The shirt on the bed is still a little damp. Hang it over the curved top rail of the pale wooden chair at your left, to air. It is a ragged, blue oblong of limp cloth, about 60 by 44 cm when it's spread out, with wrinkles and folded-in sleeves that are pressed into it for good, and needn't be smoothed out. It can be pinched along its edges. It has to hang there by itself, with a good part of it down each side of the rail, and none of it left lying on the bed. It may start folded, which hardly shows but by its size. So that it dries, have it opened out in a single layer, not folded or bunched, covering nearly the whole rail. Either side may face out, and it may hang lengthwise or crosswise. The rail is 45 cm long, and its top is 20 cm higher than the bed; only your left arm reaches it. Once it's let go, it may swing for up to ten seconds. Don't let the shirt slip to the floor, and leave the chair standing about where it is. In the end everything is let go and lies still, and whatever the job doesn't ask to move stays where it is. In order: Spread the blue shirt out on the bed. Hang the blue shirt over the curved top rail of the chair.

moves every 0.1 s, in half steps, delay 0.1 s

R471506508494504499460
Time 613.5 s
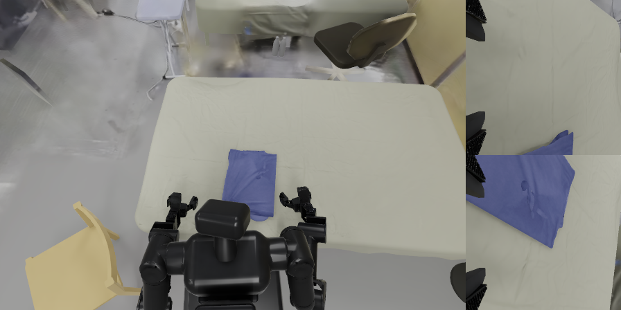C562 R570834371477559578596499529082e564784241 L429835366509560579599502488082e421783233

R444510516488508500460
R418502523490508503460e498516531
R448498515496504501472e519504518
R449504513492502499489
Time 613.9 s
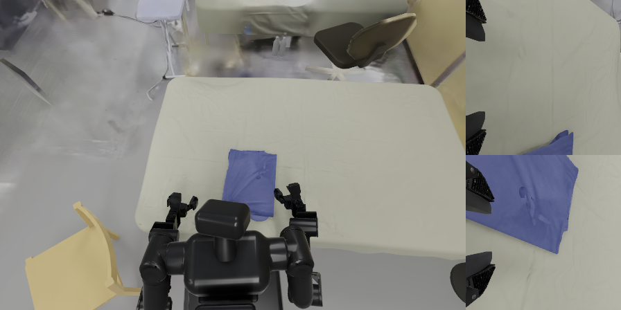C562 R561836373482564575597501523045e562787245 L429835366509560579599502488082e421783233

R440510516488508500500
R418504523490508501500
R448500515494504501500e501512534
R448500515494504501500e503510538
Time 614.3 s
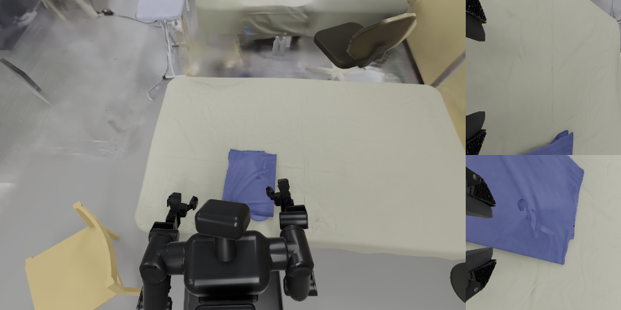C562 R549838376486570570598502518038e559790252 L429835366509560579599502488082e421783233

R450508517490508497500
R418508521488506504500
R450504515492504501500
R450504515492504501500
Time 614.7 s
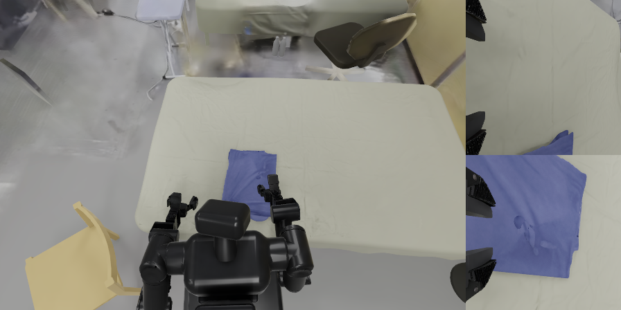C562 R539839379490575566599503513038e554793261 L429835366509560579599502488082e421783233

R442510518488508500500e469508555
R420510521488508502500e487506566
R462506515494506497500
R463510513492504497500
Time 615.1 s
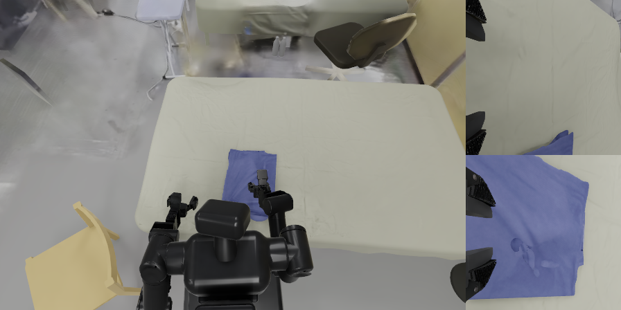C562 R527841382493579561600503507038e549794271 L429835366509560579599502488082e421783233

R442512516488508500500
R430512521486508500500
R460510515492506499500
R457510514492506499500
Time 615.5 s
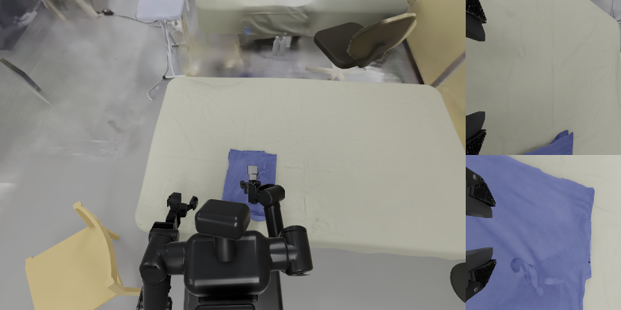C562 R517843384497584555600503501038e547794282 L429835366509560579599502488082e421783233

R441512514488508500500e499492557
R430512519488506500500
R461510513492504497500
R453510510492504499500
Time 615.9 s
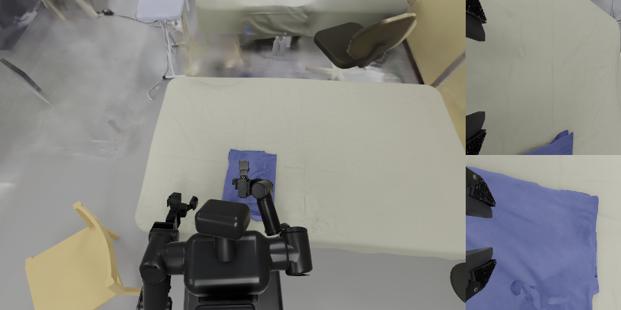C562 R506845387500587548600503495038e546792292 L429835366509560579599502488082e421783233

R442512516488508498500e496480563
R434512517488508498500e494474573
R462510515494504497500
R469510510494502497500
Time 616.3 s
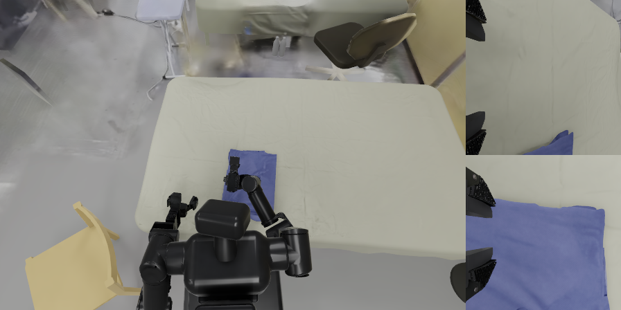C562 R495846390502591542599502490038e544789303 L429835366509560579599502488082e421783233

R465508509492504499500
R465504509494504499500
R477504507
R478504505498502498500
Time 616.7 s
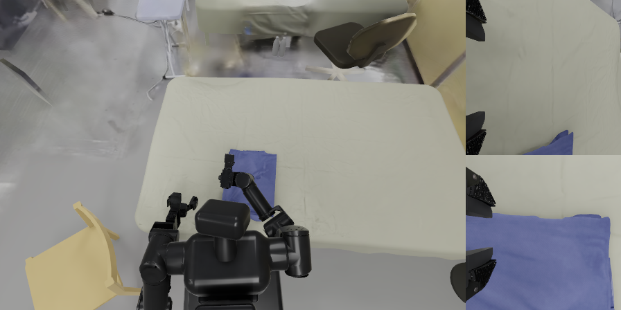C562 R488848392504593537599501486038e542786310 L429835366509560579599502488082e421783233

R482504504496502499500e502484528
R487502506
R493502507498502498500
R488504504
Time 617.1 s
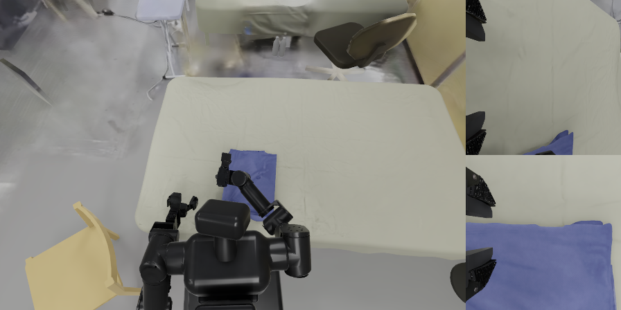C562 R485848393505594535599501485038e541783315 L429835366509560579599502488082e421783233

R486502504498502498500e501484524
R490502503e509484525
R503502504
R506502501
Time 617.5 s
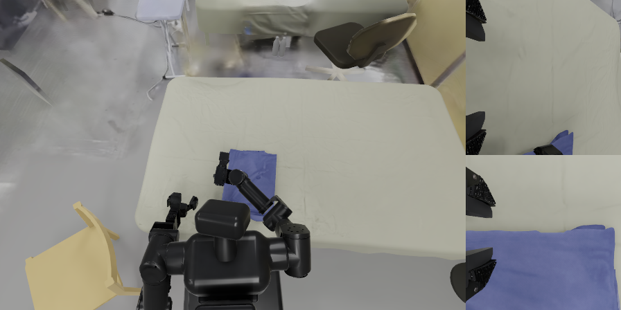C562 R482849393505594534599501484038e541780318 L429835366509560579599502488082e421783233

hold
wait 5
R498520502
R499536504
R498540502
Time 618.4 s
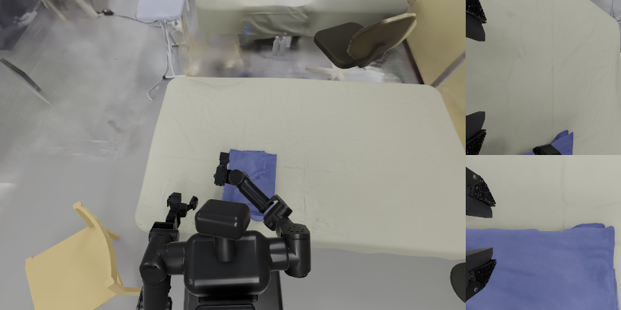C562 R483851394506594534599500484038e542780319 L429835366509560579599502488082e421783233

R496520501e506488517
R496516501e511486519
R503518508
R502522502
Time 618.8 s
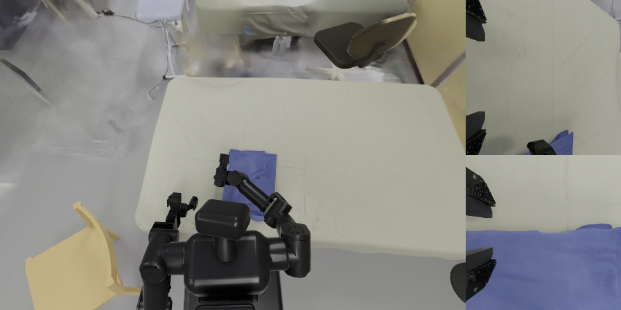C562 R482856394505594534599500484038e542778321 L429835366509560579599502488082e421783233

R500518500
R496510499
R496510499e506488513
R496514501e506486517
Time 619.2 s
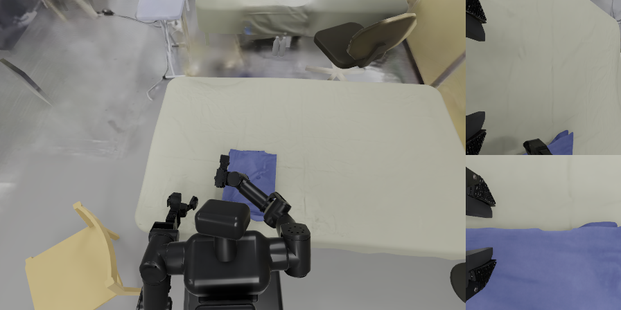C562 R482859394505594533599500484038e542778322 L429835366509560579599502488082e421783233

R505516505
R504512501
R502506500
hold
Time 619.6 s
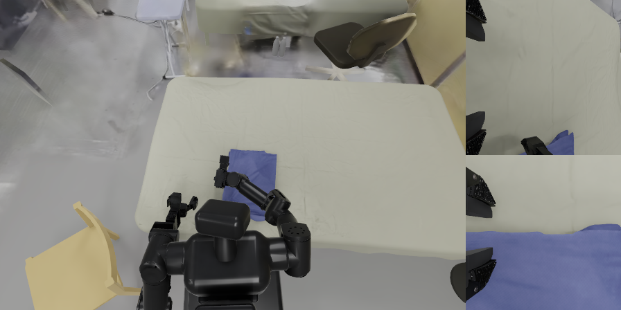C562 R482861394505594534599500484038e542776324 L429835366509560579599502488082e421783233

R502502500500502500461
R502502500500502500461
R498502498500500502470
R495502493498500502486
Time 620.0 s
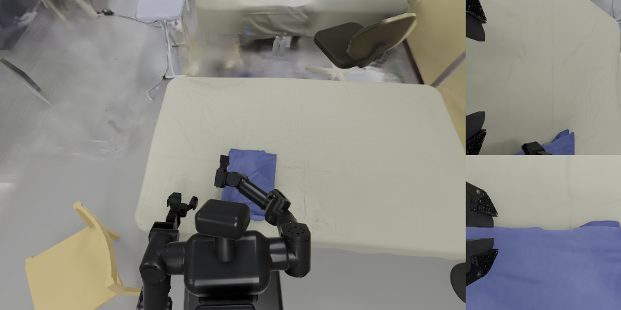C562 R482861395506594534599500483011e542776324 L429835366509560579599502488082e421783233

R499504492498500500491
R499502494498500500491
R499502494498500500491
R499504494
R499504494
R499504494
R499502494
R499502496
R499502496
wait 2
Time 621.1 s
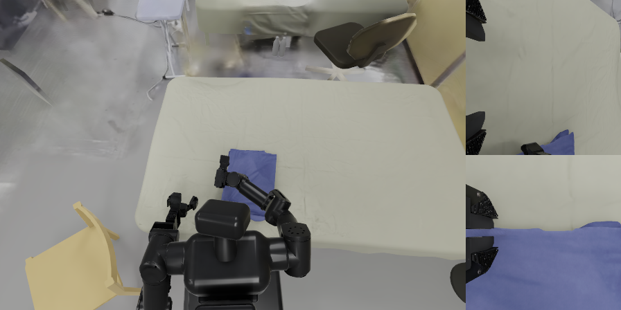C562 R482861394506594534599500483009e542776323 L429835366509560579599502488082e421783233

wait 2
R504476499
R508452499
R509434507
R508428511
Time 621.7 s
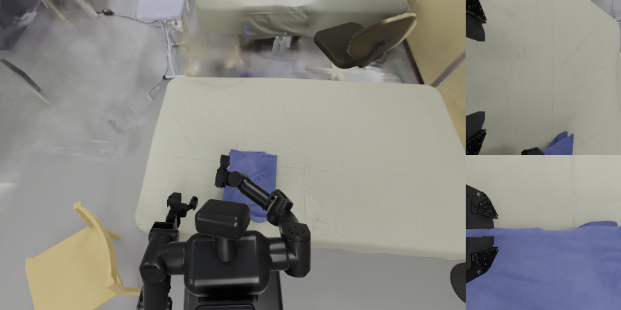C562 R483856392506595532599499483009e545777323 L429835366509560579599502488082e421783233

R508430513e533482520
R510432513e534476526
R516430514504498499491
R517430510
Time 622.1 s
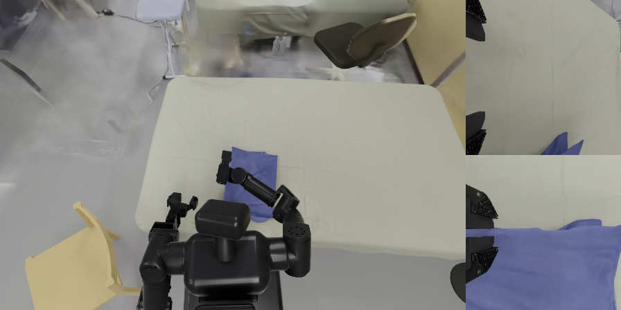C562 R486844392506595531599499483009e552774326 L429835366509560579599502488082e421783233

R522430511
R522432511
R522432511e551448538
R526430511e561428548
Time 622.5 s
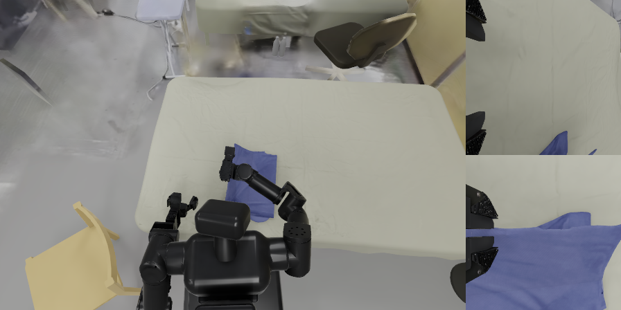C562 R490832391505595530599500484009e559771328 L429835366509560579599502488082e421783233

R540424513504498497491
R545420506
R553416507
R557416504
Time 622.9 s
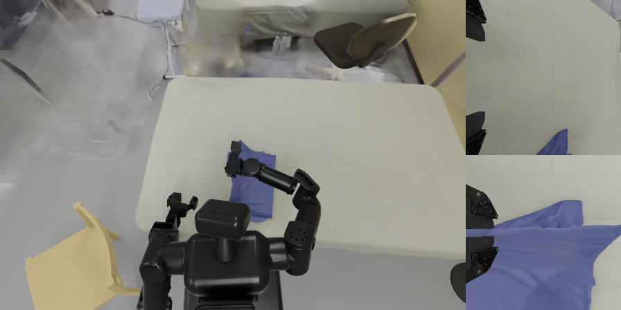C562 R499819390505596529599500484009e572757335 L429835366509560579599502488082e421783233

R563422504
R567428503504498501491
R571432503
R573434502e566438479
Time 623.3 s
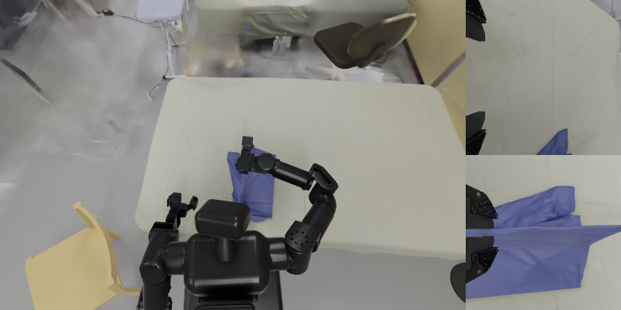C562 R513806389505596529599500485009e586745334 L429835366509560579599502488082e421783233

R569444503e559438476
R567454503504498499491
R551466501
R553468501
